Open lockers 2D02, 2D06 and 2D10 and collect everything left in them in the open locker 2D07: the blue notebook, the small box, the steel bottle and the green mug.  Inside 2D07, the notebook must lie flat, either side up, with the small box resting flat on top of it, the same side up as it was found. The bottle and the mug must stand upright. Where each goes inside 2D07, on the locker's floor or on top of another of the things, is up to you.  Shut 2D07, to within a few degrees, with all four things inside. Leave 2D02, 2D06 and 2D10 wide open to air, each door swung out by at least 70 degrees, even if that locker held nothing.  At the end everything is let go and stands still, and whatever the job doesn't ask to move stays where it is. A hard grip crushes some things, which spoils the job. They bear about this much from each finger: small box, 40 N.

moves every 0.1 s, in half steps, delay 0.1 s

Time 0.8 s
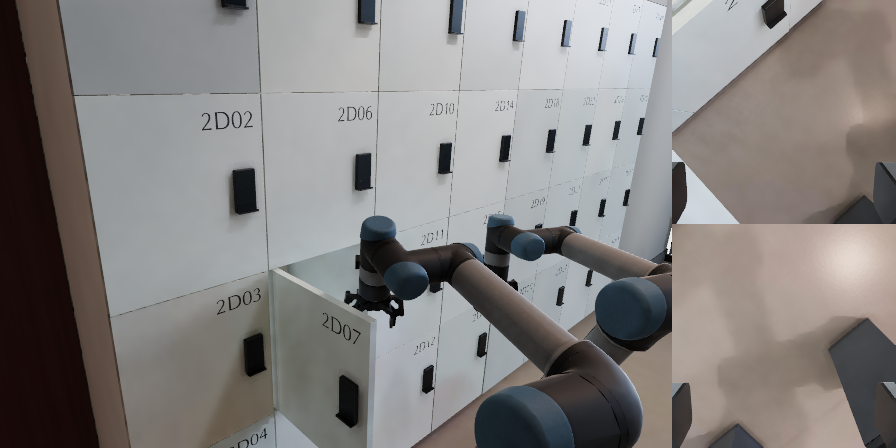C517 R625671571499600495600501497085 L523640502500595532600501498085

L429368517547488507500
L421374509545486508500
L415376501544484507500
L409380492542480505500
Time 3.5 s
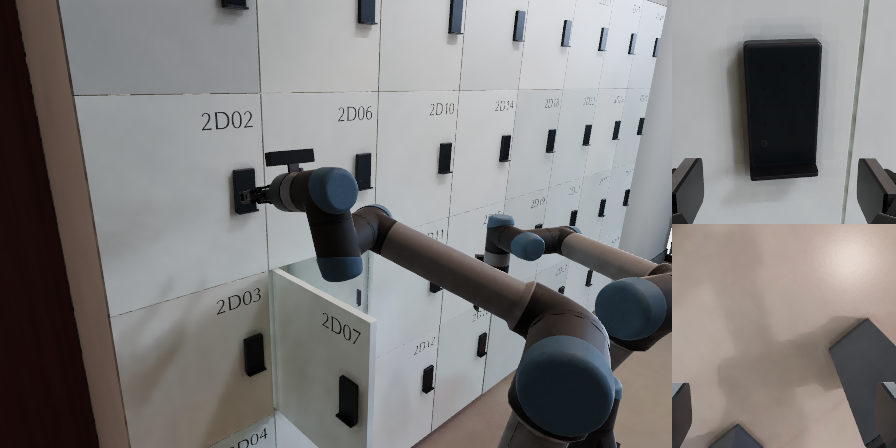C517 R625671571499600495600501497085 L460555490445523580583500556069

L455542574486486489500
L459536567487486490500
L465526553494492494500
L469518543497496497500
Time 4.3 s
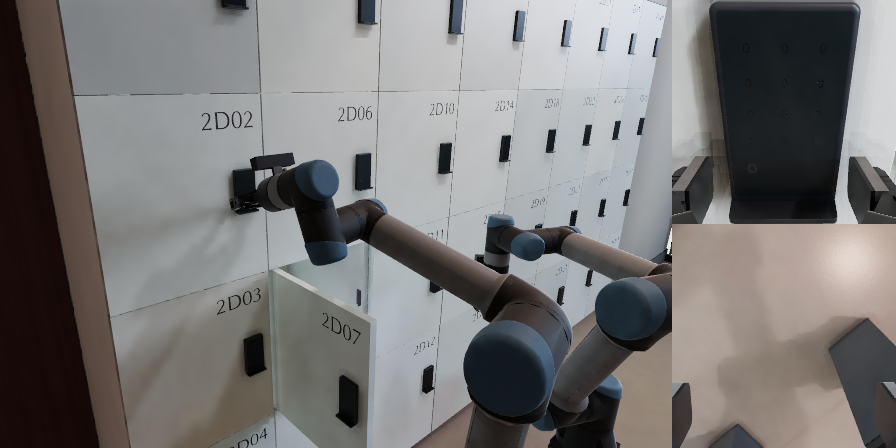C517 R625671571499600495600501497085 L448565507440534572577499564062

hold
hold
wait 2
L500500500500500500495
L501500501500500500495
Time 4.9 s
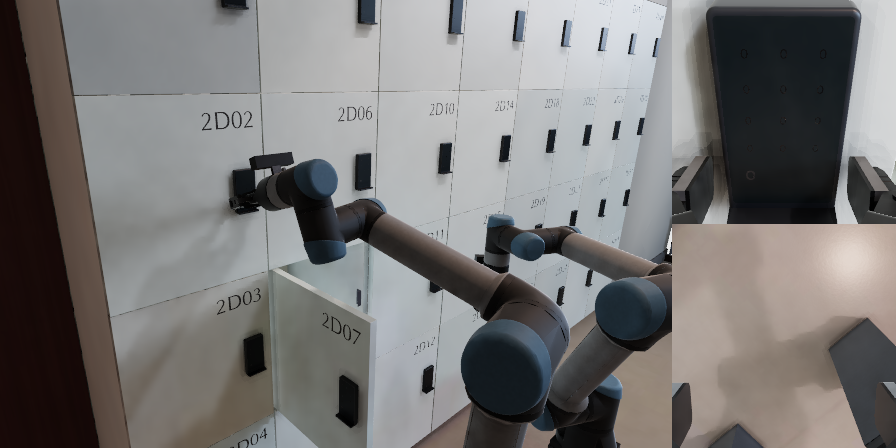C517 R625671571499600495600501497085 L448565508440535572577499564062

L501500501500500500490
L501500501500500500495
L500500500500500500495
hold
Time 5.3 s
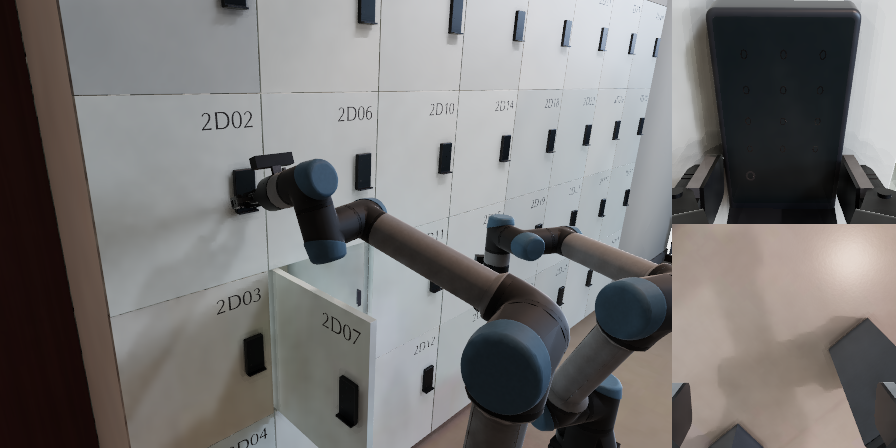C517 R625671571499600495600501497085 L448565508440535572577499564052

L503502500500500500494
L501502499500500500494
L501500499500500500494
hold
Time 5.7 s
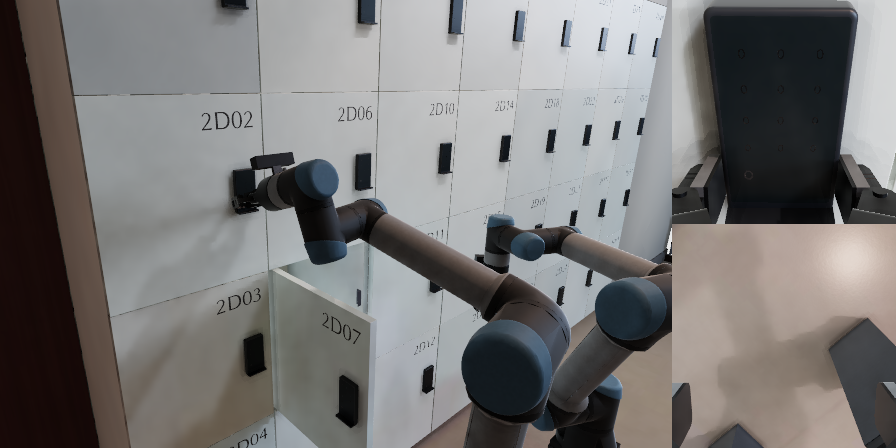C517 R625671571499600495600501497085 L448565508440534572577499564050

L508502489500506500500
L517502477500510500500
L524502464500516500490
L525502460500518500490
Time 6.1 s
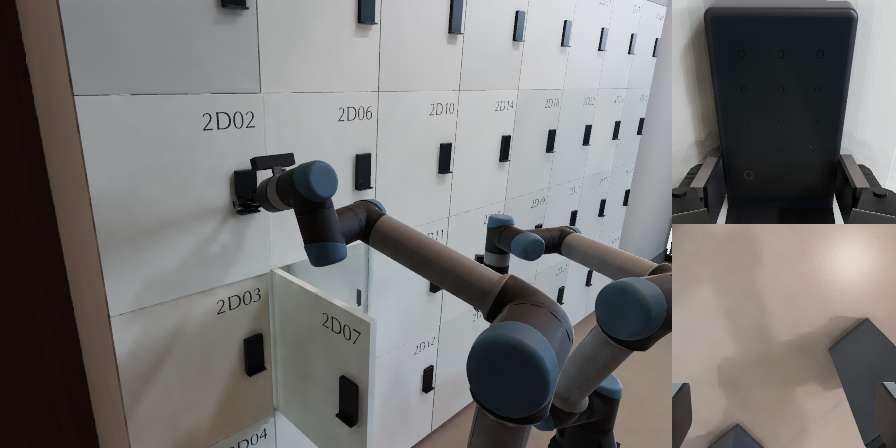C517 R625671571499600495600501497085 L450565505443534574579499561050

L527502456500520500490
L527502453499518501490
L524502453499518501490
L522502452500518500490
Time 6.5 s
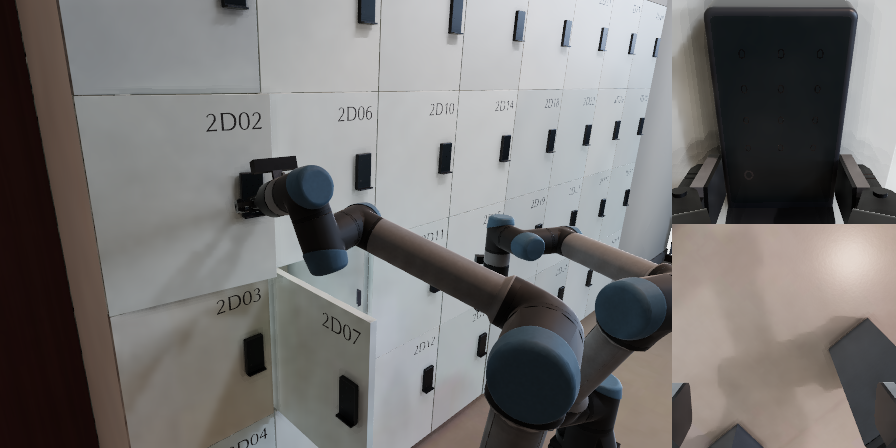C517 R625671571499600495600501497085 L455565498452534581586500551050

L522502452500518500490
L521502450500518500490
L518502450497518500490
L517502449499518499490
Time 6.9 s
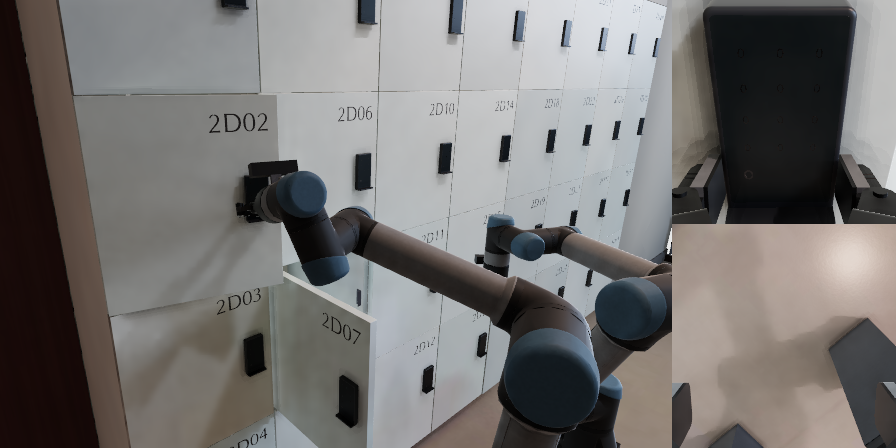C517 R625671571499600495600501497085 L459565490462534586591500541050

L514502455500516500490
L512500459500514500490
L505500475500508500490
L501502487
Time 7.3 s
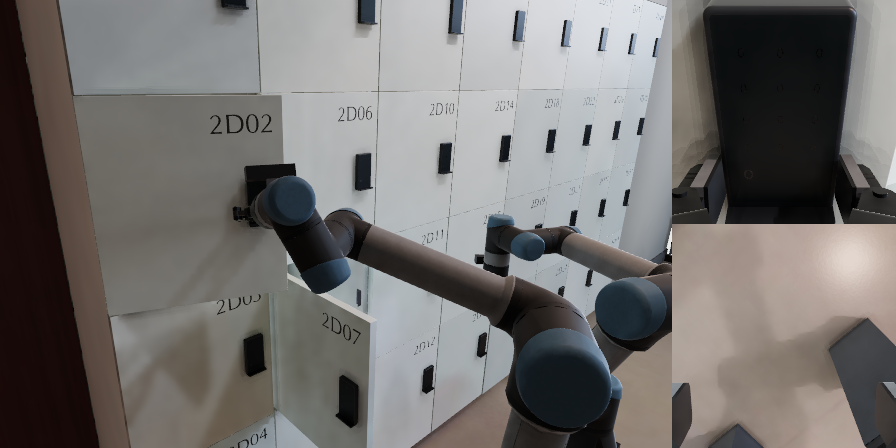C517 R625671571499600495600501497085 L461565482470534589595500532050

hold
hold
hold
L499500499500500500536
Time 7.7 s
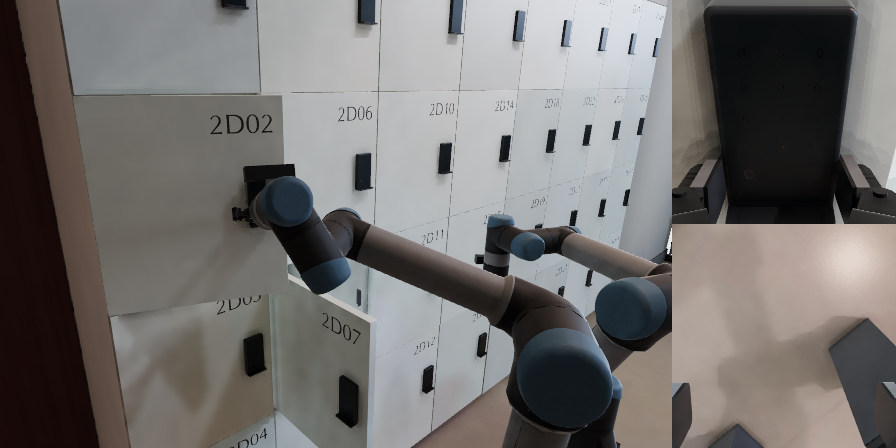C517 R625671571499600495600501497085 L461565482471534590595500531050

L499500499500500500536
L499500499500500500536
L499502499500500500525
L506498486499498499513
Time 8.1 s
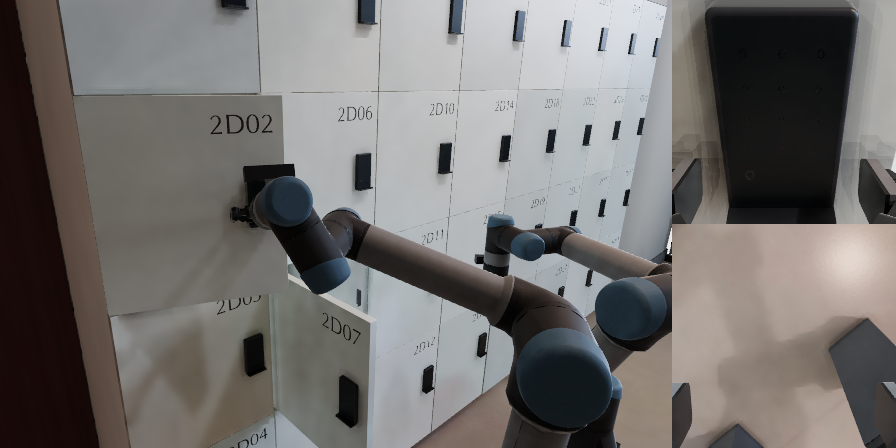C517 R625671571499600495600501497085 L461565482471534590595500531078

L513496473499498496500
L528514480497488480500
L541532498494482466500
L555556521491470452500
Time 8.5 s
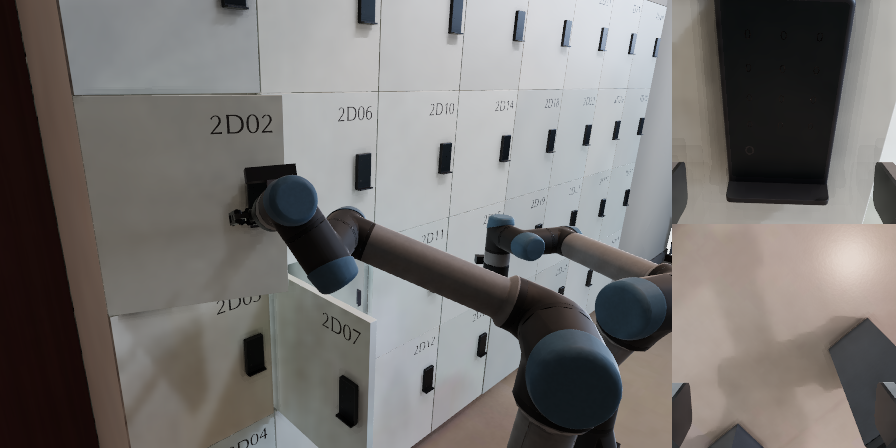C517 R625671571499600495600501497085 L464566479470537588594493535085

L560564531490468448500
L562568539491464449500
L558562541490464453500
L553554538491466463500
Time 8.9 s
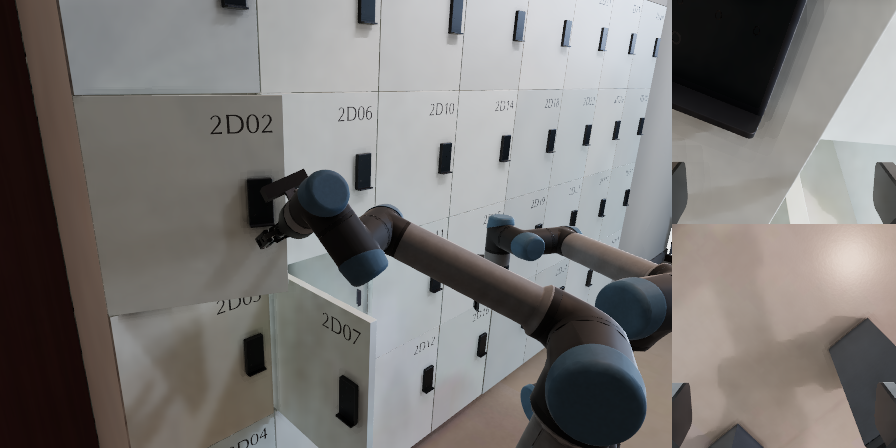C517 R625671571499600495600501497085 L474577484467552579578469554085

L545548536493468468500
L540542537494468475500
L537538539493466476500
L530534544491464486500
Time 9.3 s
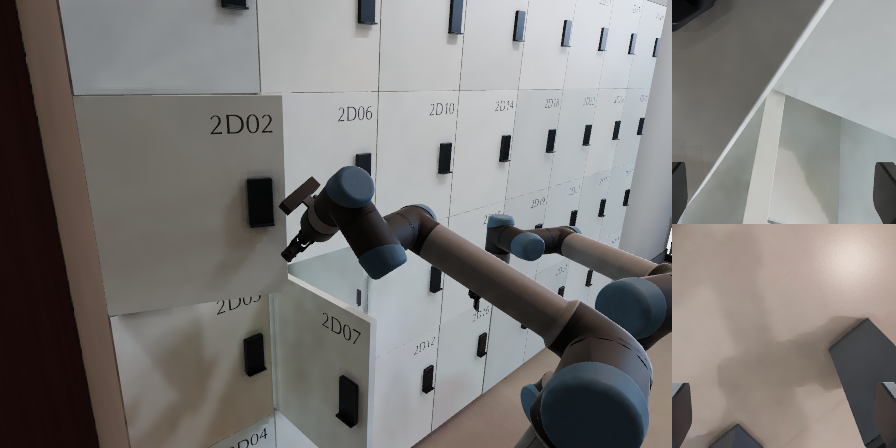C517 R625671571499600495600501497085 L481586491463563568558458570085

L523532548491464489500
L509530554492464500500
L499526555493464507500
L483522554493466518500
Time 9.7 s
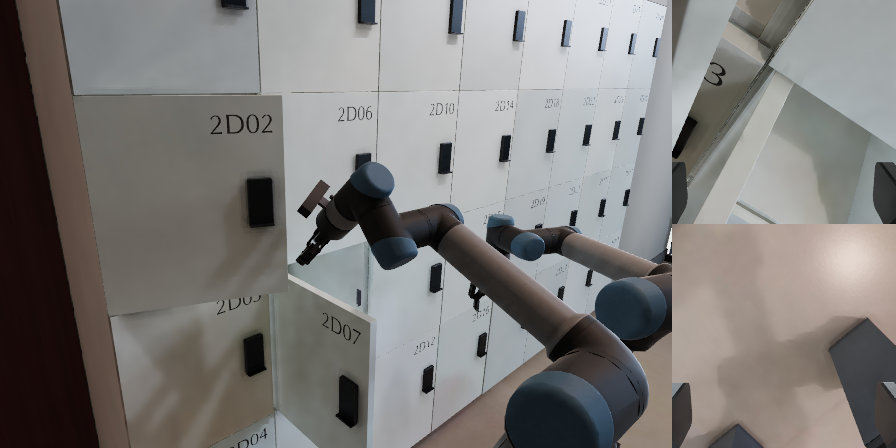C517 R625671571499600495600501497085 L484591500451568555538460583085

L475518548492466523500
L465516541487468530500
L459514536483466534500
L453510522478468537500
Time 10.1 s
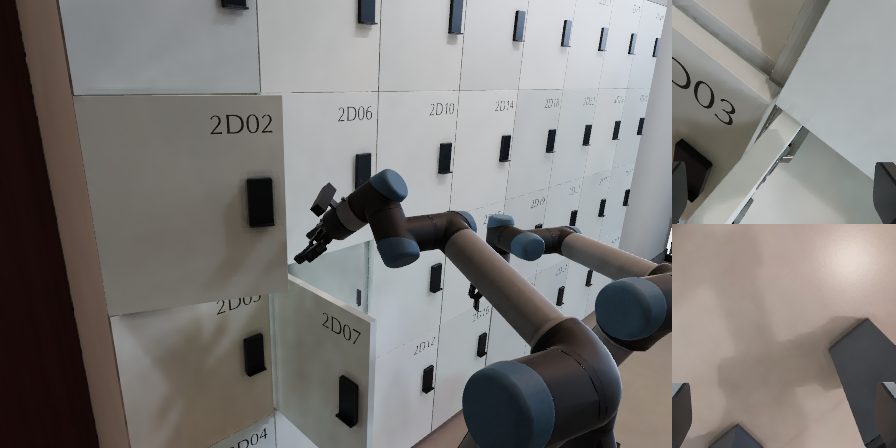C517 R625671571499600495600501497085 L479594508431562538525470592085

L452506512473468538500
L456502499471472536500
L462500493471474536500
L473500485478482526500
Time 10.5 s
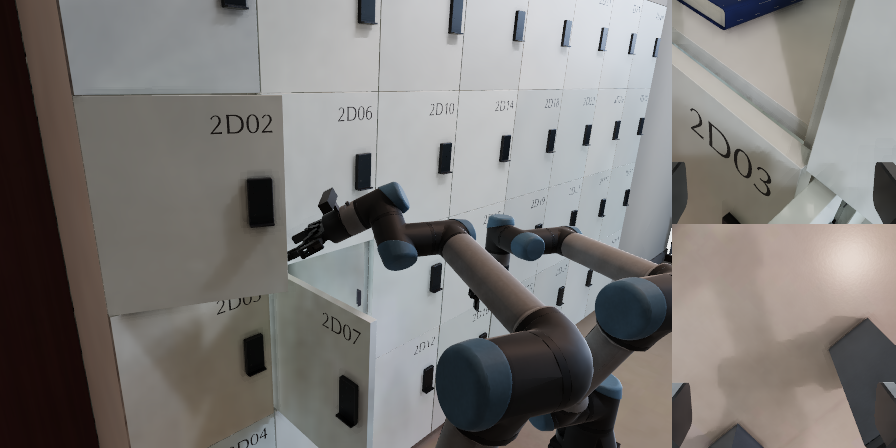C517 R625671571499600495600501497085 L471595510413547514511490599085

L483500480483488517500
L496502473492494506500
L503502466
L510502456
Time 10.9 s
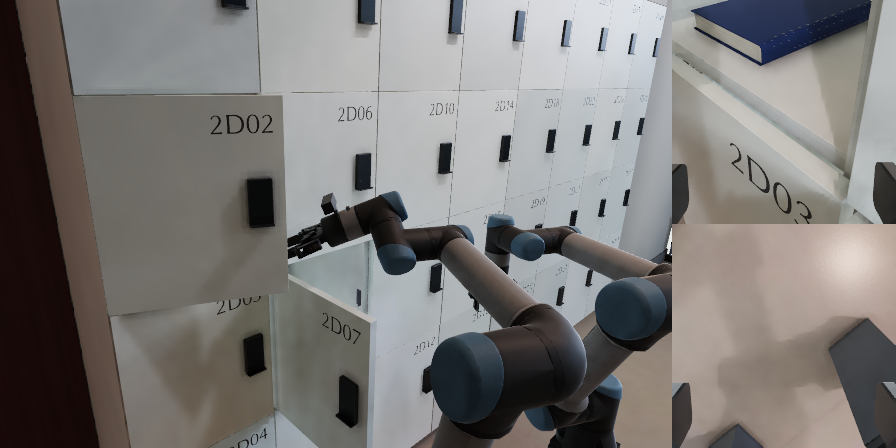C517 R625671571499600495600501497085 L468595506408539503504500600085

L512500453
L512500448500502500500
L514500446
L514500432
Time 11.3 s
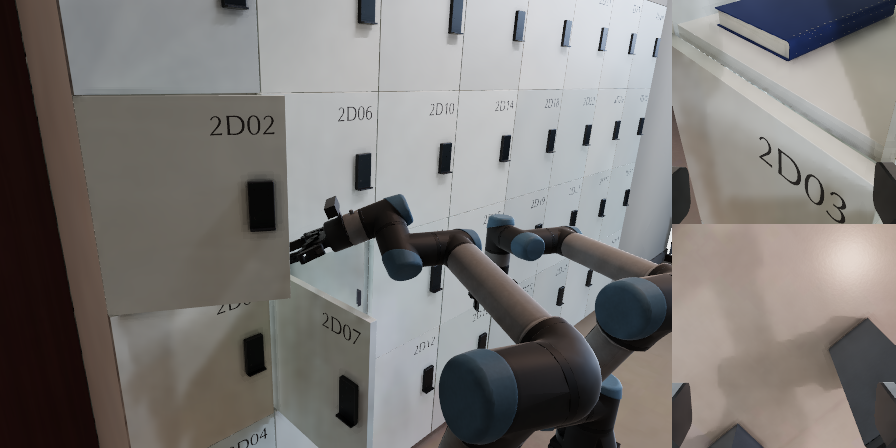C517 R625671571499600495600501497085 L470595498408539504504500600085

L516500424
L512500405500502500500
L511500395
L501500377
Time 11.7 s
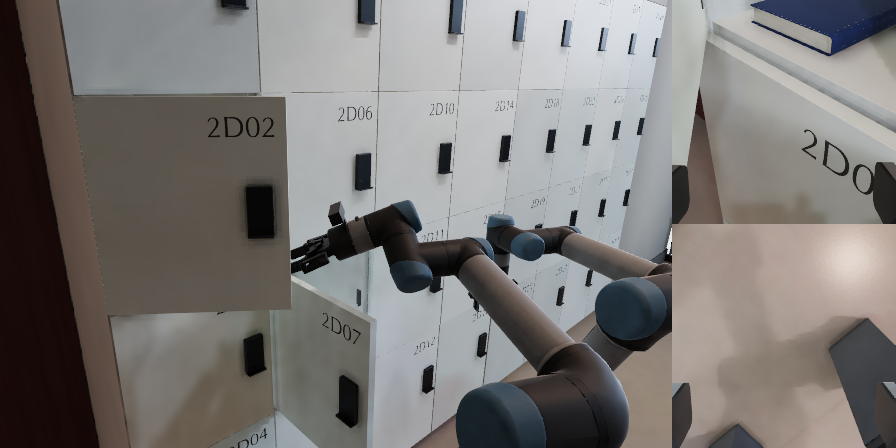C517 R625671571499600495600501497085 L472595484408539505505500600085

L494502367500502500500
L478502360
L468502362500504500500
L453500369
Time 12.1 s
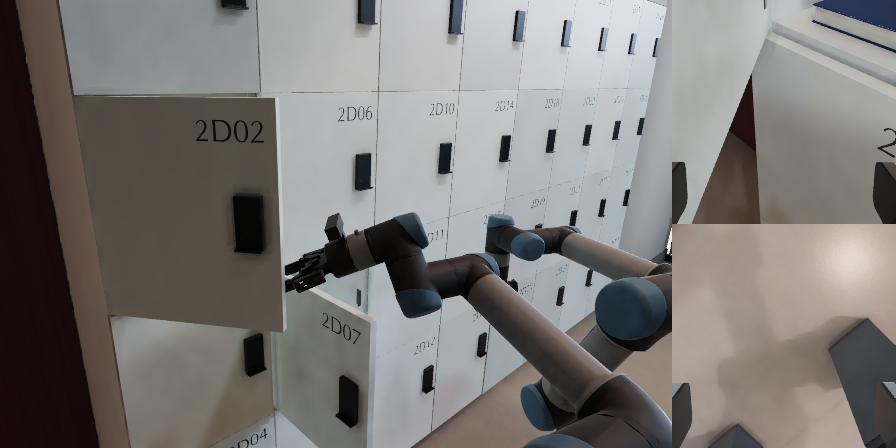C517 R625671571499600495600501497085 L470595461408539506507500600085

L444500374
L430502383500502500500
L423500387
L413498400500504500500
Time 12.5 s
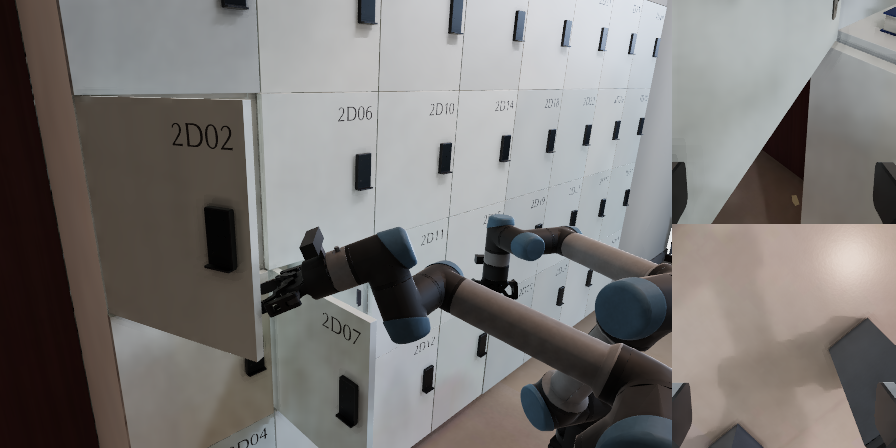C517 R625671571499600495600501497085 L460595438408539508508500600085

L409498410
L412500430
L420500444499502501500
L440500478504504499500
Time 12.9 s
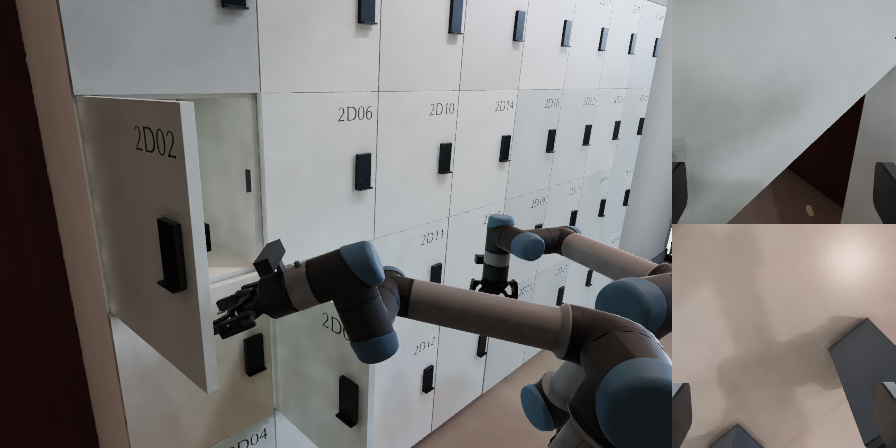C517 R625671571499600495600501497085 L444595423409540509510500600085

L456502499508508497500
L482498558517520491500
L496494598521530490500
L502472637515546490500
